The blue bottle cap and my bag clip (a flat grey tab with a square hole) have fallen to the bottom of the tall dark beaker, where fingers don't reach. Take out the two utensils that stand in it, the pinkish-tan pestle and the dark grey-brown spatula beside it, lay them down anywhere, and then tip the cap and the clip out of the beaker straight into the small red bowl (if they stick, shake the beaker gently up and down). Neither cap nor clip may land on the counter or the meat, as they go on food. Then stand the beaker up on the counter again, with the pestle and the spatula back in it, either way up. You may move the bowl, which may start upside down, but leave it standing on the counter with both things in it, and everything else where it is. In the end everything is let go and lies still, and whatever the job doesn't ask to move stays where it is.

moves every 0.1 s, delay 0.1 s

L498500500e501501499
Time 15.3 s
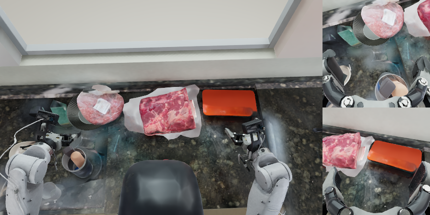C564 R580757355469526592595504531121e578783235 L409752348515558580598503479120e388760236

L492499498502501498500e503503495
L484498495504503496500e507506488
L474498492506503495500e509508483
L467497488507502495500e512509479
L461497481509502494500e514509476
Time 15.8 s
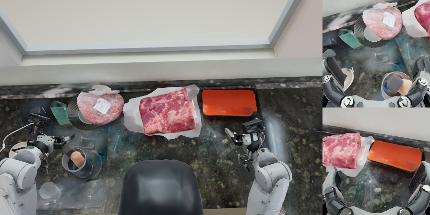C564 R580757355469526592595504531121e578783235 L403750345523551583596500474120e390762231

L457495475511501494500e515509473
L455495470511500495500e515507472
L458494467511499496500e514505474
L462494468510498497500e513503477
L470495473508498499500e510502482
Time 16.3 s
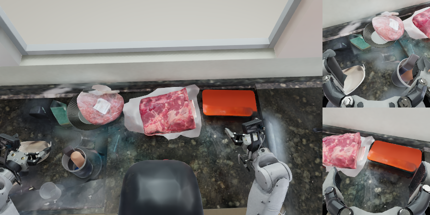C564 R580757355469526592595504531121e578783235 L384746332529531590595499470120e397766219

L482497482505499500500e506501489
L492500492e503500495
L497500498
hold
hold
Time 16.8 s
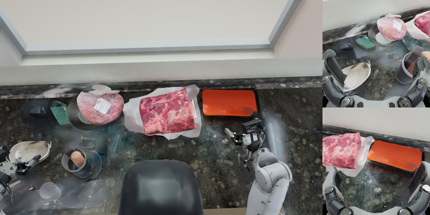C564 R580757355469526592595504531121e577783236 L378745325528526592596500471120e400766215

hold
R498500501e500500501
R490498505501499502500e499500503
R480496509501497504500e498501507
R469494514502495506500e496501512
R459491517502493508500e495501515
R449489519502492510500e494501518
R440486520503491511500e493501520
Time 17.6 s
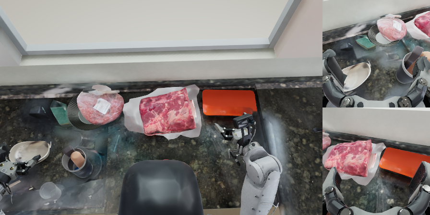C564 R566755361460521589592512538121e576783241 L377745325528526592596500471120e400766215

R431484518503489511500e492500522
R424482516502488510500e491499525
R418480512502488510500e490498527
R412478507502487509500e490497528
R408479501501486508500e489495529
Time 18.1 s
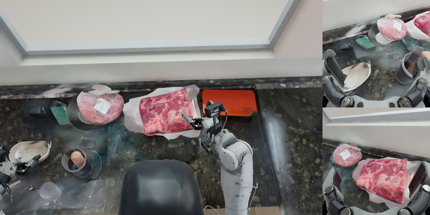C564 R529746368442508581579527554121e572782252 L377745325528526592596500471120e400766215

R405480495501486506500e489494530
R405482487501486504500e489492530
R405486480501486502500e489491530
R408490473501487500500e489489529
R412496468501488498500e490488528
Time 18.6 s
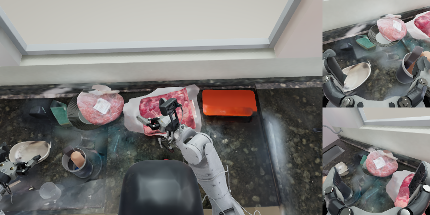C564 R483738362424502565562533571121e566779266 L377745325528526592596500471120e400766215

R417501463502489496500e490487527
R424508460503490495500e490486526
R432513459504491494500e491486524
R441519459504492492500e491485523
R449523461505493491500e492485521
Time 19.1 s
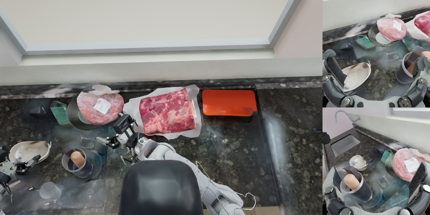C564 R446742344415506552552527581121e561773279 L377745325528526592596500471120e400766215

R458525464506494491500e493485519
R467527468506495491500e494486517
R474527472506496492500e495487515
R480525477506497492500e495488513
R485523481505498493500e495490511
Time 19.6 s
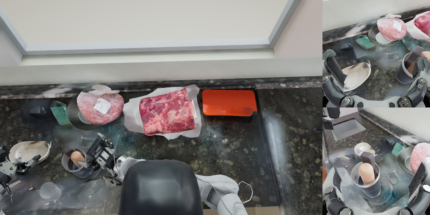C564 R428755327412514546547512587121e558766287 L377745325528526592596500471120e400766215

R490518486504498495500e497492508
R493514491503498496500e498494506
R496508496502499498500e499496504
R498502498e499498502
hold
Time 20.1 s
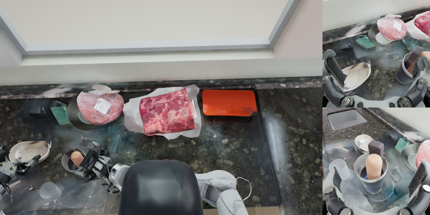C564 R424762322412517544546504589121e557763291 L377745325528526592596500471120e400766215

hold
hold
hold
R497504500501500501460
R495507501502501502460
R491514501503500504460
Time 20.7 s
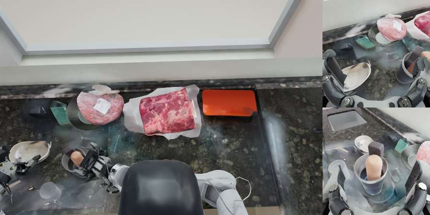C564 R423762323412515545546503589089e556764290 L377745325528526592596500471120e400766215

R487518501503500506479
R487519502502500504491
R487515502501500502500
R487508505
R487506505
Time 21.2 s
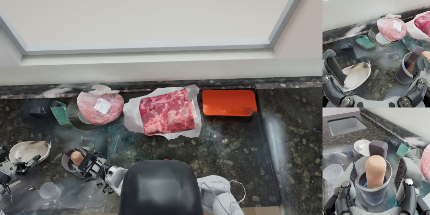C564 R417769324411507546546503589069e551766286 L377745325528526592596500471120e400766215

R490503505
R493501504
R496500503500500501460
R498500501500500501460
R500501500500500500460
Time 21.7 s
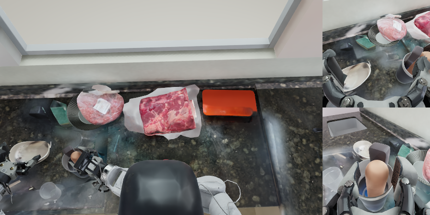C564 R414769326411507546546503589049e548766286 L377745325528526592596500471120e400766215

R500501499500500500460
R500490500500500500460
R500480500500500500460
R500459500
R500446500
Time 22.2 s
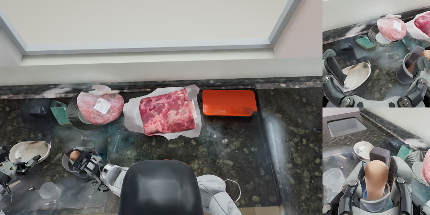C564 R414765326412508546546503589041e547764288 L377745325528526592596500471120e400766215

R499438500
R500438500
R500439500
R499439500
R499451500
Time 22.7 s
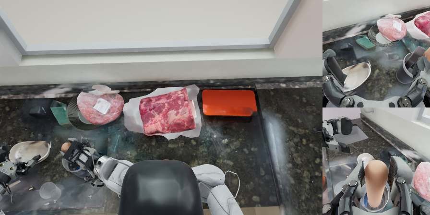C564 R414738326412508546546503589041e544756295 L377745325528526592596500471120e400766215

R500462500
R501481500
R500491500
hold
hold
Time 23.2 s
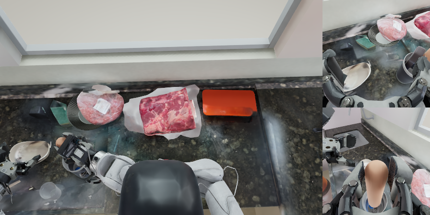C564 R414726325411507546546503589041e542749299 L377745325528526592596500471120e400766215

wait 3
R505500498498500496490
R510501495496500493490
R516499492494500489490
R521501490492500485490
R522502491493499485490
R521505495495498486490
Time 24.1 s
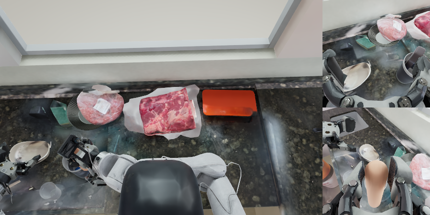C564 R421729321415529543546503589041e544743302 L377745325528526592596500471120e400766215

R520512501497497487490
R519517505498496488490
R519522508498496489490
R518523509498496489490
R518524509498496489490
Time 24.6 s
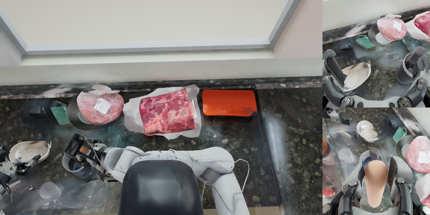C564 R431737322421550535540499592041e549738306 L377745325528526592596500471120e400766215

R518523509499496489490
R519524509499496489490
R519524509498495489490
R519525509498496489490
R519525509498496489490e511487504
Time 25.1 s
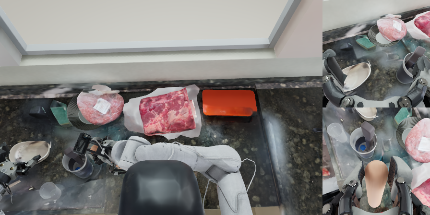C564 R440750326431567527531494595041e555735307 L377745325528526592596500471120e400766215

R518525508498495488490e510485505
R519524511499496488490
R519524509499496489490
R519525508498496489490
R519525508498496488490e505485504
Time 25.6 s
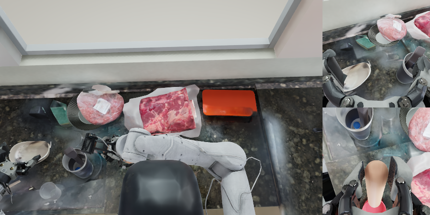C564 R449762329444581518520492598041e558731308 L377745325528526592596500471120e400766215

R519525508498495488490e505481504
R520523511499495488490
R520524510499496489490
R519525508499496489490
R519525507498495489490e497485502
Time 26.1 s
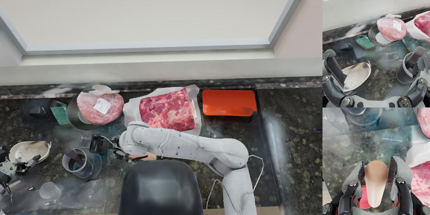C564 R458773333458590513511491599041e558726310 L377745325528526592596500471120e400766215

R518524507498495489490e496481503
R520523510499496488490
R519524508499496488490
R519524507498495488490
R519524507498495488490e488487501
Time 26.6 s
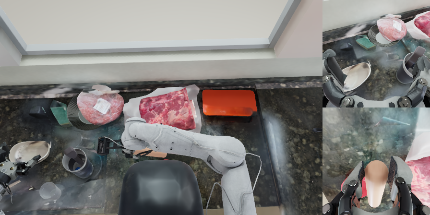C564 R467785336476597507500493600041e555721310 L377745325528526592596500471120e400766215

R518525507498496489490e487485501
R520524510499495488490
R520524509499495488490
R519524507498496488490
R519525506498495489490e481496497
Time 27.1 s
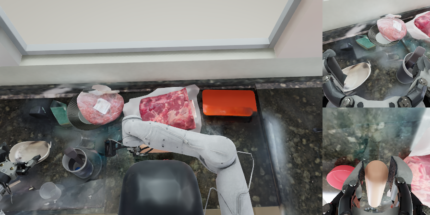C564 R476796340496600502490497599041e549719310 L377745325528526592596500471120e400766215

R516527505498496491490e481495497
R516525508500497491490
R509524505500499494490
R504523501
R502517499
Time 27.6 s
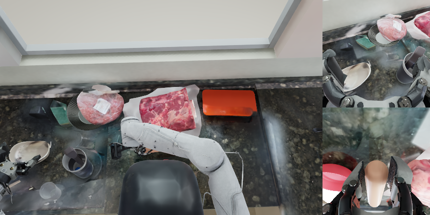C564 R481808342508600501485501599041e541720308 L377745325528526592596500471120e400766215

R502511499
R501505499500499500532e497495500
R501503500500499500532e497493500
R503500502500499499528
R502500500500500499509
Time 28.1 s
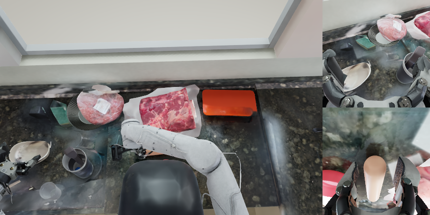C564 R481812342508600500485501599067e540720308 L377745325528526592596500471120e400766215

R501490500
R501480500
R500474502
R501475502
R501485501e502485501
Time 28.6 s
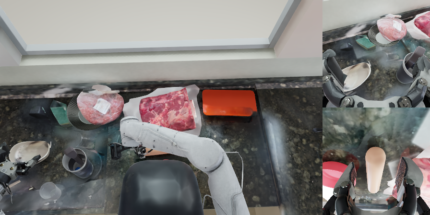C564 R481804342509600500485501599072e540716308 L377745325528526592596500471120e400766215

R501495501e500490500
R502500501
hold
hold
hold
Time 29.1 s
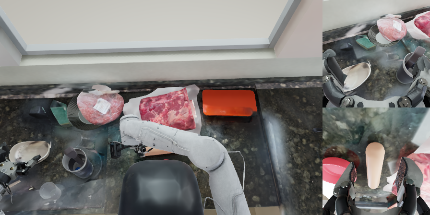C564 R482802342509600501485501599072e542712308 L377745325528526592596500471120e400766215

R495497499501501503495
R490494497501503507495
R484489496503505511500
R480485495504507514500
R477483493504506515500
R477483493504506515500
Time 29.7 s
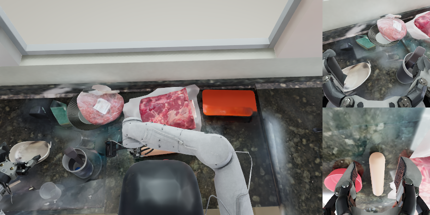C564 R473797339489599506495494600068e548710310 L377745325528526592596500471120e400766215

R477484492504507515500
R477484493504507516500
R477484492504506516500
R477484492504506515500
R477485491504507515500
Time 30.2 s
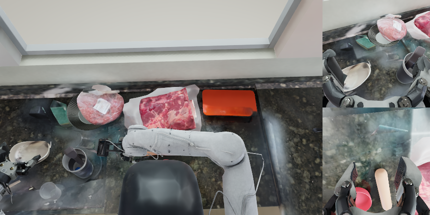C564 R461790336465593515510488599068e555709310 L377745325528526592596500471120e400766215

R477486491504507515500
R477486490503506515500
R476485490503506516500
R476485491504507516500
R477486490504507515500
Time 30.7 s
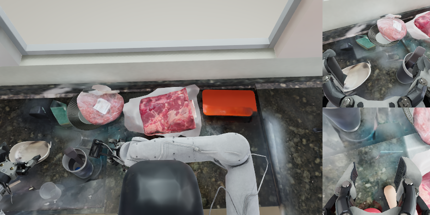C564 R447781332442576529529486595068e559714311 L377745325528526592596500471120e400766215

R477486490503506515500
R476486490503506516500
R475486489503506516500
R475487488503506515500
R476486489503506515500
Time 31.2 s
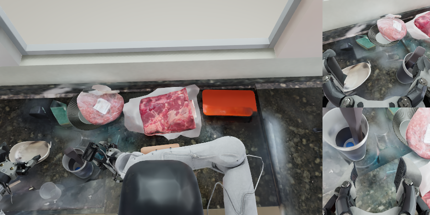C564 R435773329428555543544489589068e556724310 L377745325528526592596500471120e400766215

R476486489503506515500
R476487489503507515500
R475487489504507516500
R475487490503507516500
R476488490503507515500
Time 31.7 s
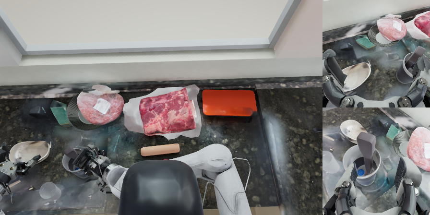C564 R424766325422531554556496583068e549735306 L377745325528526592596500471120e400766215

R481490492502505512500
R486494493501503508500e487528484
R493497499500502504500e494519489
R498503499
hold
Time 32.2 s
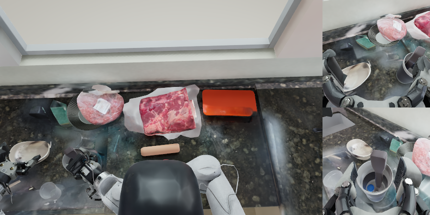C564 R417761322422517560562503579068e542746300 L377745325528526592596500471120e400766215

hold
hold
R498504502501500501495
R496507504502500503495
R493513507503501504500
R490517509504501504500
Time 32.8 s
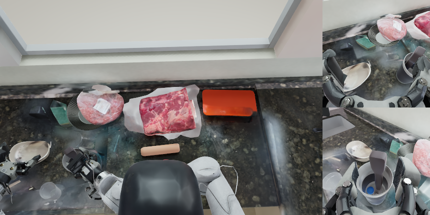C564 R415763323422513561562504578063e541749299 L377745325528526592596500471120e400766215

R490517510503500503500e493522483
R490514510502500503500e493519484
R490510510
R489505509
R491501507
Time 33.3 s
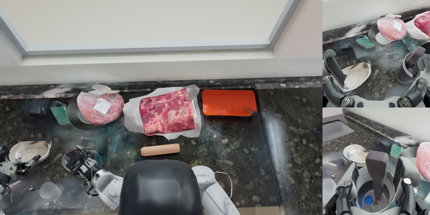C564 R409769329421507561562503579063e538756292 L377745325528526592596500471120e400766215

R494502505
R497501502500500500460e497506494
R499501501500500500460e499507494
R500501500500500500460
R500501500500500499462
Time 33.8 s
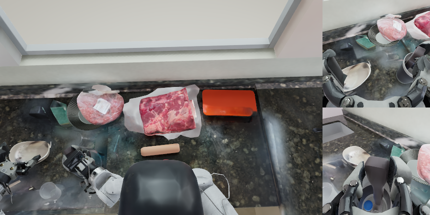C564 R408769330421506562562503579039e536757291 L377745325528526592596500471120e400766215

R500491500500499499462
R500481500500498500462
R501460501501497501490e506489511
R501448501500495500490
R500439501501494501490
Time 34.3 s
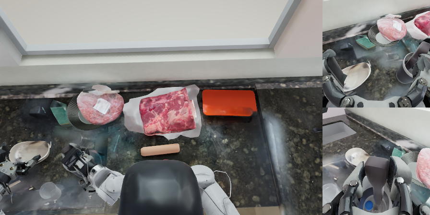C564 R408760329419508558559503581039e537753294 L377745325528526592596500471120e400766215

R500439501502495501490
R500440501501495501490
R500439500501494501490
R501451501502496501490
R501464501502497501490e500488505
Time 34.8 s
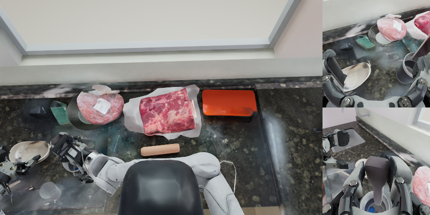C564 R408730330414507550550503586039e539741302 L377745325528526592596500471120e400766215

R500483500e499496501
R500492501
R500498499
hold
hold
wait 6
